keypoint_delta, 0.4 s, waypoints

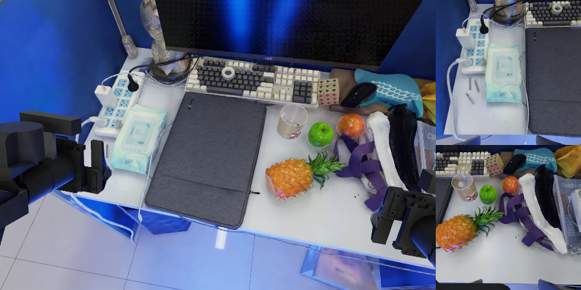R 314 528 118, 14 69 71, 98 -1 -19, 73. L -283 543 235, 14 71 69, 98 -1 -20, 73. Camera 763, -2 88 48, 100 2 0

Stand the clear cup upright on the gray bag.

R489511526530494498459495515
